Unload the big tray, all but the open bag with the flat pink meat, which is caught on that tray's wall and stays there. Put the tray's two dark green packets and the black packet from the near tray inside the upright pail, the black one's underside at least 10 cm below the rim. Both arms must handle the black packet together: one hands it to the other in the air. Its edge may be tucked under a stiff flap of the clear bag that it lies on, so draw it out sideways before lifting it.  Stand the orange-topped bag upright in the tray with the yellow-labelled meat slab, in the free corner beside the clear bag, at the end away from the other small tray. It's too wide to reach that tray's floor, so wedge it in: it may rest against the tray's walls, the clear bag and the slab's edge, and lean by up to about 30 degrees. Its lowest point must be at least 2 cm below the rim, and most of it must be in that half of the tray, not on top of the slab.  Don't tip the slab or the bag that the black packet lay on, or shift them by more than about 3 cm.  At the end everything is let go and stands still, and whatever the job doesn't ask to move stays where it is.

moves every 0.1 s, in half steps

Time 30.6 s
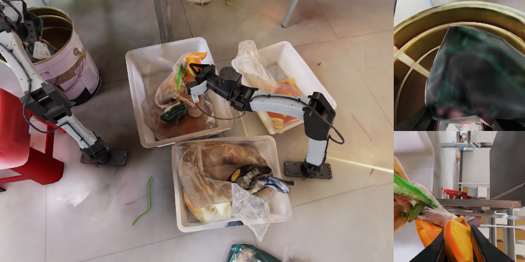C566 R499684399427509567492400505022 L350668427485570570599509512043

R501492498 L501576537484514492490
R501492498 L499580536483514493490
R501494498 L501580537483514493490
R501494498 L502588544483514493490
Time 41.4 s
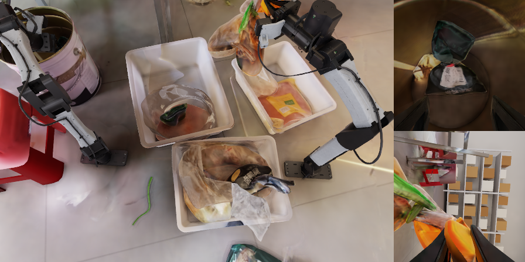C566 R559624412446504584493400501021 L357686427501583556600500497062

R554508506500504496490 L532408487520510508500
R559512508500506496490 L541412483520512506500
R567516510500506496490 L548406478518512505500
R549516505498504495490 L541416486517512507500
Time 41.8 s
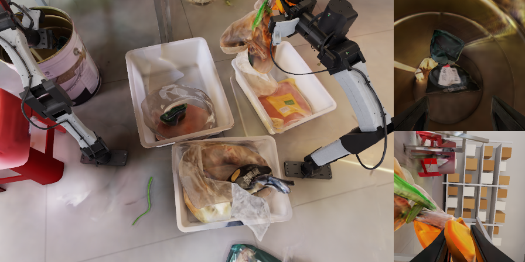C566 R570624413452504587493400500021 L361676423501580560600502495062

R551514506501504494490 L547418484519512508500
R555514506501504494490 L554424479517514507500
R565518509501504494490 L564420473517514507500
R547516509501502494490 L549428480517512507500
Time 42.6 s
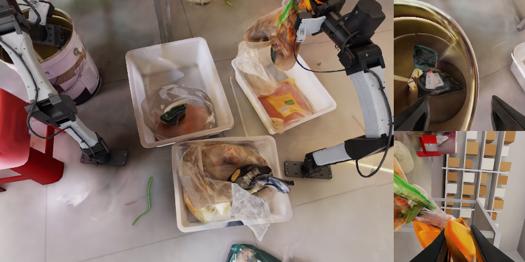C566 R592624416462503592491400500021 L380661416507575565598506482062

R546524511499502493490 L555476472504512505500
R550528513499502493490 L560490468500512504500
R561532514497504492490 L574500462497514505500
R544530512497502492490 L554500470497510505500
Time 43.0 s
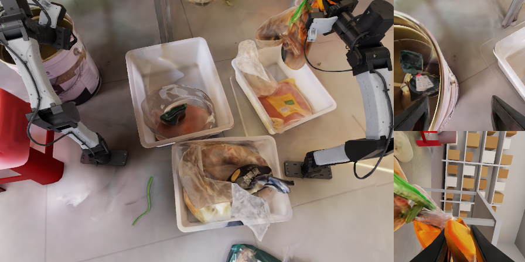C566 R603625417467503594489401499021 L391659411511575565596509474062

R545534513497504492490 L552506471495508504505
R549538514497502492490 L555514468493510505505
R560542515496504491490 L569520464491514504500
R544538514496502491490 L547512471494508503500
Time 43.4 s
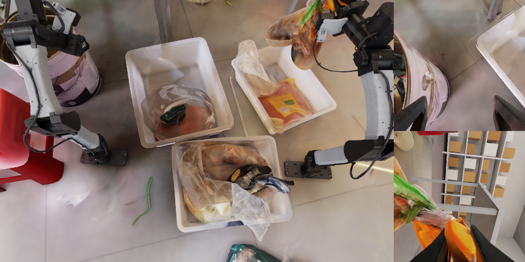C566 R613627419472503596488401500021 L402661406515577562593510465067

R544542514496502491490 L545512470495508504500
R549546514497502492490 L553518467493510505500
R558552515496502491490 L567522463493514505500
R541546512495502493490 L543514473495508504500
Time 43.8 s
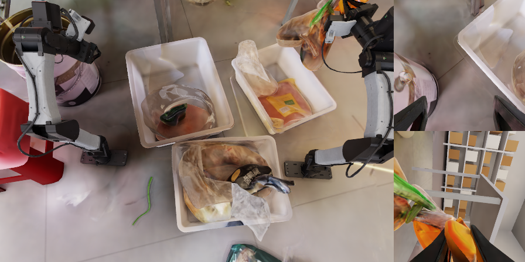C566 R624631420477503597486401500021 L412663400519579558589510456067

R536554512493500492490 L542516472495508504500
R533562510495500493490 L552520471494510503500
R537568511495500493490 L566524465493516505500
R528560510495500493490 L543514478495508504500
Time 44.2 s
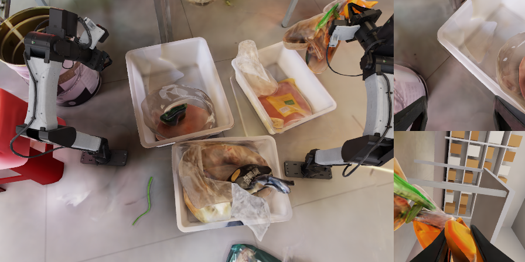C566 R631636421480504598485401501021 L423667394524581553584510447067

R515564510494498495490 L542514477495508504500
R503566506496496495490 L549520471495510504500
R498572504496494495490 L562524463494514503500
R496562503493494496490 L542516477496508503500
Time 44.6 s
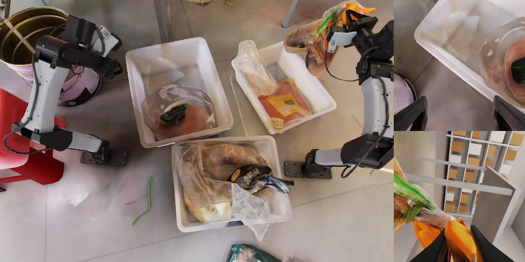C566 R632643421481504598484401501021 L433670388528583548578509438067

R498546504493496496490 L542514479498506504500
R498530504496496495490 L551518475498510504500
R499522502497496496490 L565522466498514504500
R499522502496498495490 L542514479499508502500
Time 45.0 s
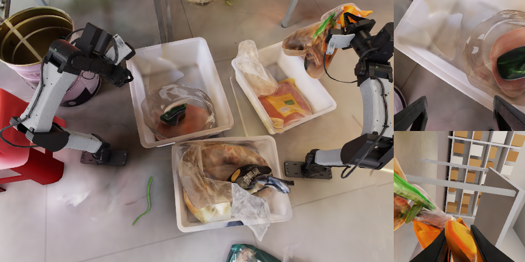C566 R632645422480504598484401501021 L442673382531585542572509431067

R499524502496498495490 L542514479498506504500
R498524504496498495490 L551514475498510504500
R500520504 L567522467497514505500
R501510503 L550520483498508504500
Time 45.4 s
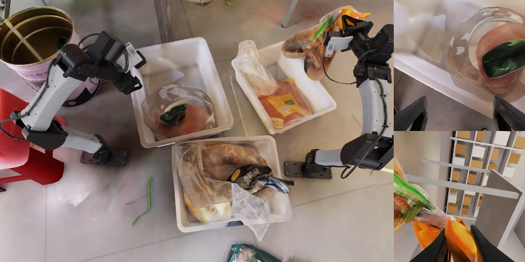C566 R632648422480506598482402503021 L451675376534586538565508424067

L550524483497506505500
L557524478496508507500
L571528467495514509500
L553522480496508507500
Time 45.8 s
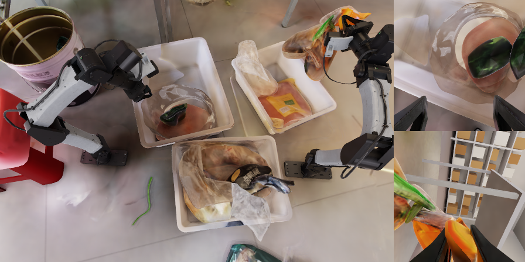C566 R632648421479506598482402502021 L460679370534588532557508418067

L553516480497508505500
L557512473499510506500
L567514467498512508500
L557506478500508504500
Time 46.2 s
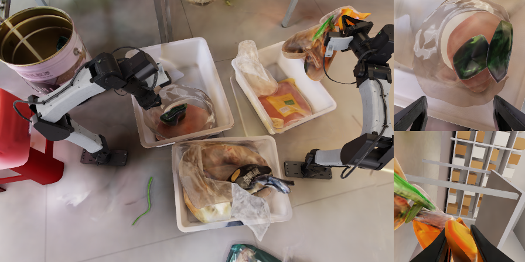C566 R632648421479506598482402502021 L469684364532591526550507414067

L546496481500504504500
L539488482500504504500
L536488483499504506500
L532492487500504504500
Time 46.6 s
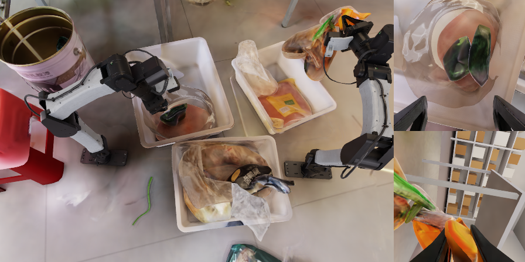C566 R632648421479506598482402502021 L474684360529593523546507412067

L530492491500502504500
L524492492503502504500
L523492494503502504500
L522494496
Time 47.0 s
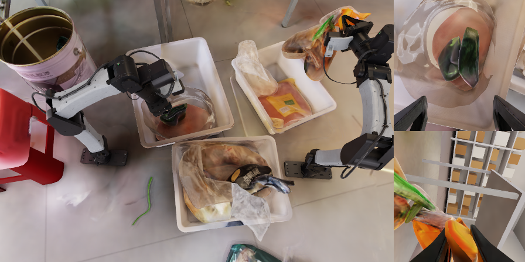C566 R632648421479506598482402502021 L477684357527594521544507410067

L522494496501502503500
L521494495
L516494499
L513492500
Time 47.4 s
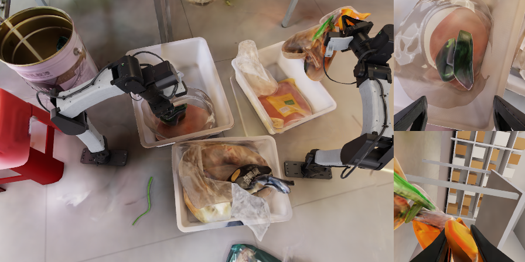C566 R632648421479506598482402502021 L478684356526595520543508410067

L510492503
L510494503
L510494503
L510494503
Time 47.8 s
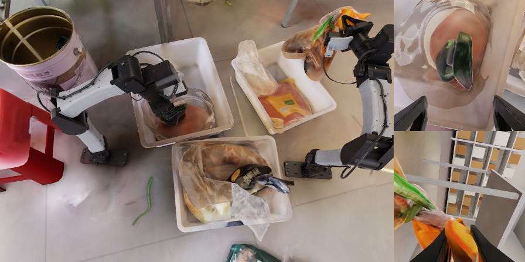C566 R632648421479506598482402503021 L479684356526594520543507410067

L507496504
L505498503
hold
hold
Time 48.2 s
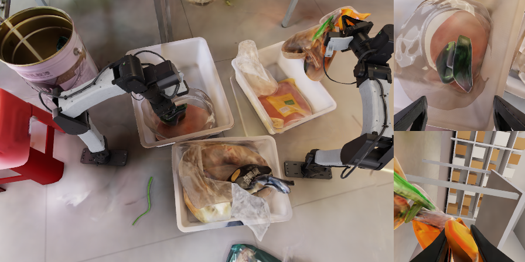C566 R632648421479506598482402503021 L480683356526594521543508410067

hold
hold
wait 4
R487514491509498496490 L510528503500498500500
R475530483517496493490 L519556508500496500500
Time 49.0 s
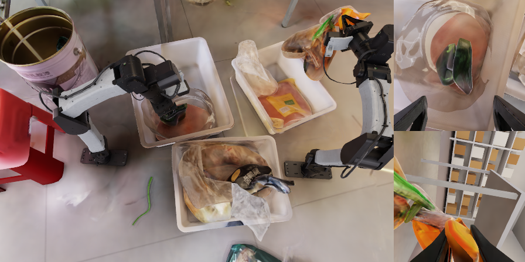C566 R632648422479503598481402499021 L482685357527594522544508410067

R469544477518494491490 L517572507499494502500
R459548467507496495490 L509576509500494504500
R446538465 L508574511
R450516467503496499490 L502558510
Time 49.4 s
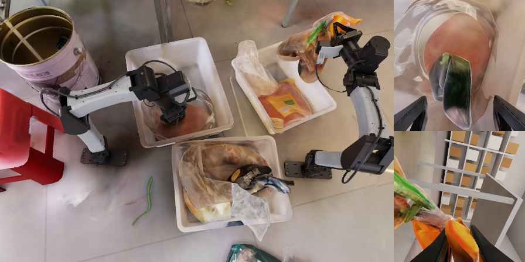C566 R627655420476501597479402496021 L486698359525594522545509411067

R451498461505500503490 L494546511
R453492457503504506490 L496538512
R481502467500506513490 L494526508
R507516483493506521490 L487514507
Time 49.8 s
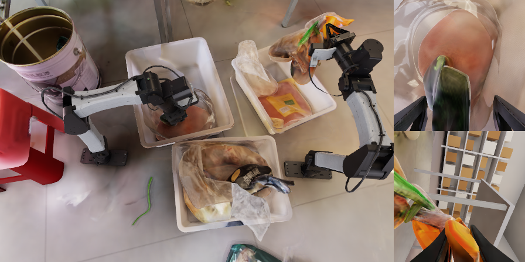C566 R619652417474498596483402493021 L488704359524594522545509411067

R529532497489506526490 L487504507
R537540503487506525490 L487504507
R538550509488504523490 L487502507
R532562512488502523490 L487502507
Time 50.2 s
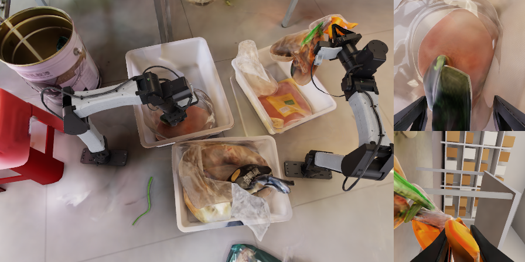C566 R625653417478497597492400495021 L487704359524594522546509411067

R527572517486500522490 L488500505
R524582519483498523490 L494498503
R524584519483496520490
R524580519485496519490
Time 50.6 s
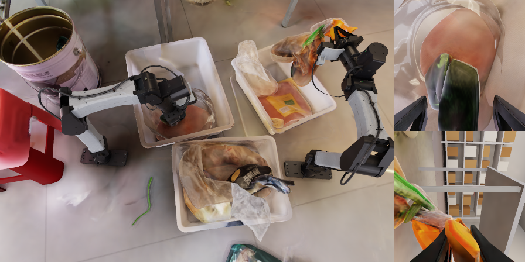C566 R630658419477497597498400497021 L486704360525594523546509412067

R524582519486498518490
R526588520484498517490
R520588517481500515490
R519594519478502516490
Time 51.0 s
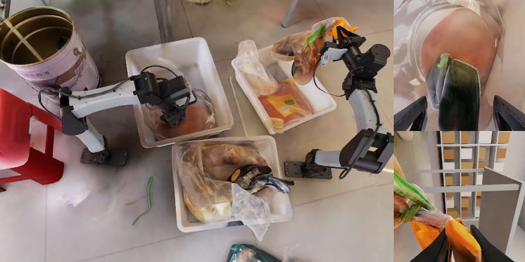C566 R633658421475494597501400494021 L486704360525594523546509412067

R518598521476504515490
R521602525476504515490
R519602524475504514490
R518606525474506516490
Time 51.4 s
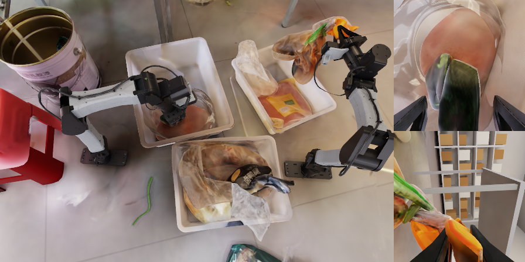C566 R634658422474492596503400492021 L486704360525594523546509412067

R520610526472506515490
R521614529471506516490
R521618529471508516490
R519618528469508515490
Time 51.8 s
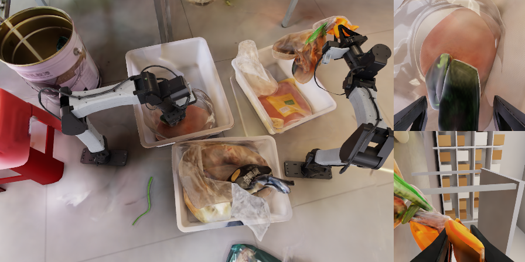C566 R635658423473490596504400491021 L486704360525594523546509412067

R518618525469508515490
R517616523468508515490
R517618523468508515490
R517616523468508515490
R517616523468508515490
R516614522468508513490
R516614522468508513490
R511586517474506511490
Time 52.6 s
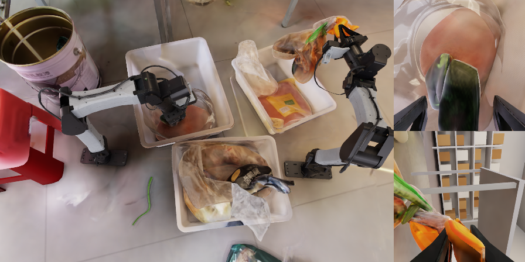C566 R635659423474490596505401491021 L486704360525594523546509412067

R507556513482504509490
R505528507488502505490
R503502504493502501490
R490486497496500498490
R480470492501500494490
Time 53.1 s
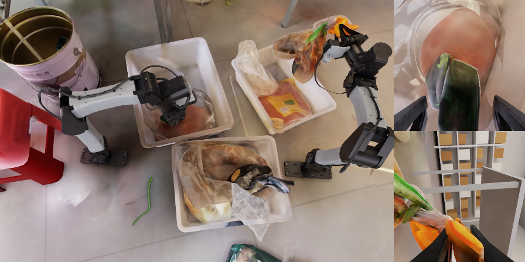C566 R635658423474492596505400493021 L486704360525594523546509412067

R462470482502502488490
R449470473504504484490
R441470462505504482490
R436470458505504482490
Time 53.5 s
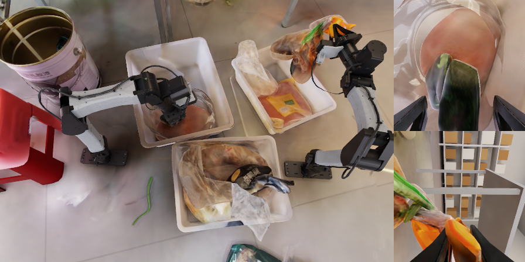C566 R629658423476497597496400495021 L486704360525594523546509412067

R436468450505502482490
R436466446508502481490
R438466442508500484490
R440466442509500487490
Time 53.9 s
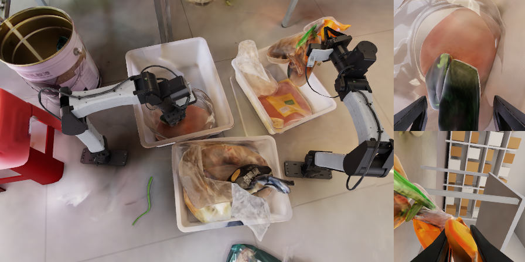C566 R620658419479501598486401498020 L486704360525594523546509412067

R468474454505498498490
R496480469503496511490
R516478479507496517490
R518478482505494521490
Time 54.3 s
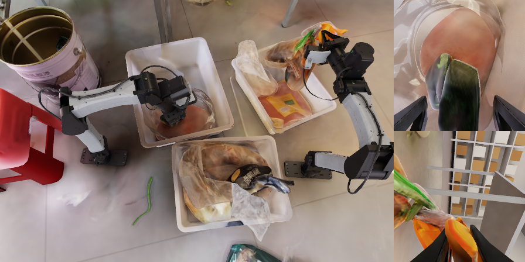C566 R621661418481506598489401504020 L486704360525594523546509412067

R516486486506492519490
R512492490508490520490
R510502494509490518490
R509506496507490517490
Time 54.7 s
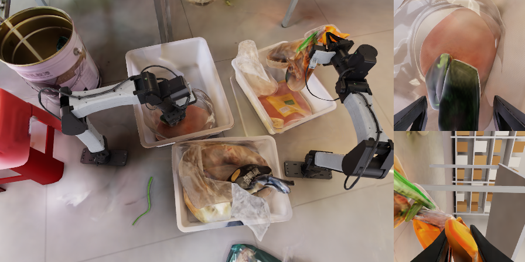C566 R626664419482506598498400505020 L486704360525594523546509412067

R506510497506488514490
R507514499504488514490
R508520502503490511490
R508522502503490508490
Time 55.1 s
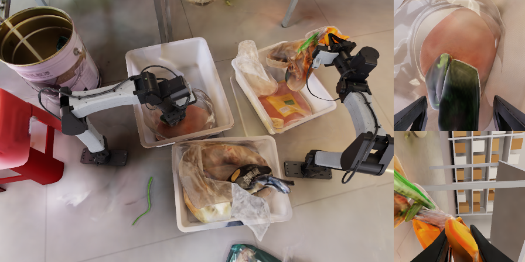C566 R630667421480503598505400504020 L486704360525594523546509412067

R503518499502492505490
R503520499502494505490
R502520501501494503490
R503522504500496504490
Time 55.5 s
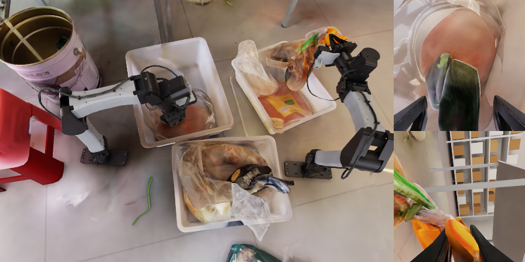C566 R632669422478502598508400504020 L486704360525594523546509412067

R502522501
R502522501
R501524503499498502490
R502526505
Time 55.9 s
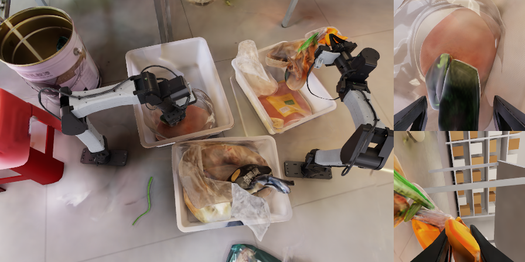C566 R633670424477501597510401504020 L486704360525594523546509412067

R503528504496498503490
R500526500
R499522497
R497520496
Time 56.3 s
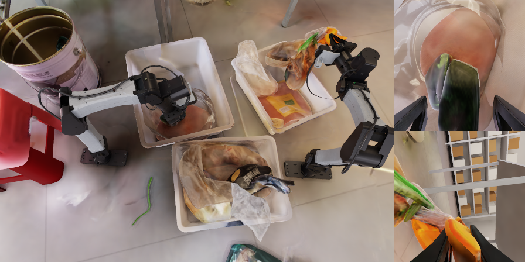C566 R633671424477501597511401504020 L486704360525594523546509412067

R497520496
R497520496
R496520495
R496520495
R495518497
R495516497
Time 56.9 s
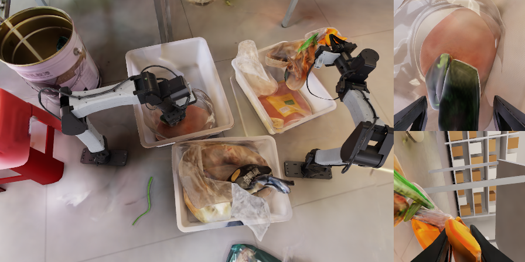C566 R633671424477501597511401503020 L486704360525594523546509412067

R496514498
R499512497
R499512497
R498512499
R496510498
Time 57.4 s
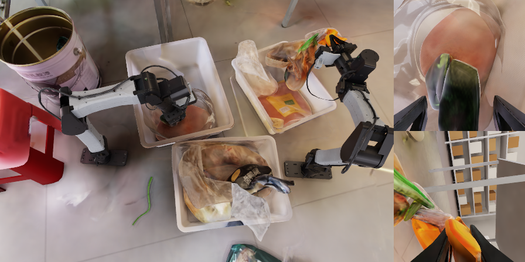C566 R634672424478501598511401503020 L486704360525594523546509412067

R498508499
R498508499
R497506501
R496506500
R497506501
R497506501
R497506501
R497504501
R497504501
R497504501
R497504501
R497504501500500500540 L500500500500500500460
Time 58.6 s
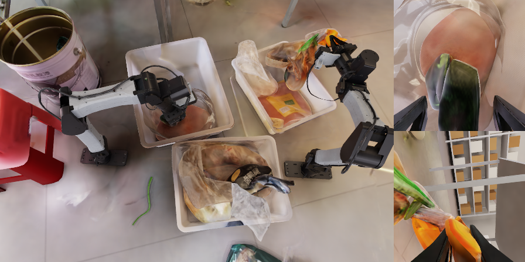C566 R634672424479501598510401504025 L486704360525594523546509412057

R497504501500500500540 L500500500500500500460
R497502501499498502539 L500500500500500500460
R500496500501500503512 L498500499500500500472
R502496501501500503505 L499500497497500501476
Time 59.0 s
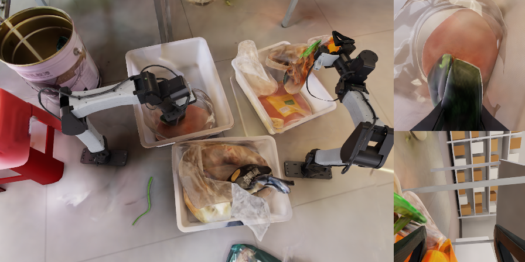C566 R634673424478502598509401504069 L486704360525594524546510412023

R502496501 L499500497497500501478
R502496501 L499500497498500499478
R502496501 L499500497498500499478
R509496471
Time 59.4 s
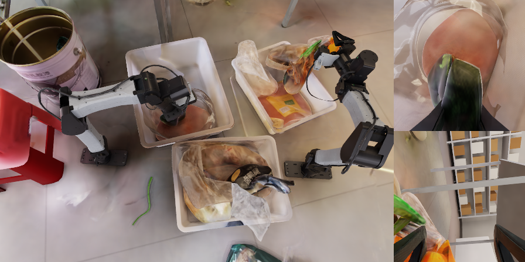C566 R633673424478502597510401504069 L486704361525594524546510412023

R516496443
R513496437
R517498430
R518498423499500502500
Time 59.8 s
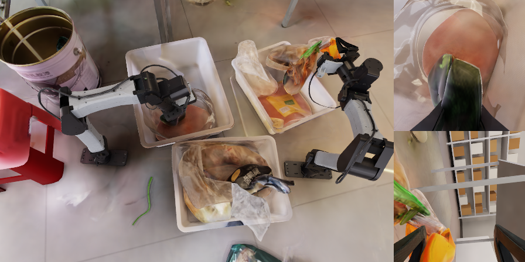C566 R635673414478502597511401504069 L486704361525594524546510412023

R517498412
R510498438 L500502496
R490506441491498504500 L500484496
R478518439483500511500 L500468496
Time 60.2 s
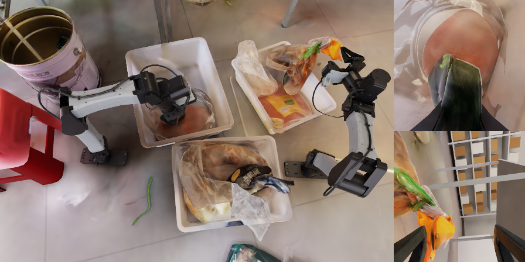C566 R635673402477504597512401507069 L486704360524594523546510412023

R475510431485502512500 L504454497
R466506432484502514500 L511432501502500492490
R460514438477502517500 L519416512510498485490
R464510452481504515500 L516416517514498482490
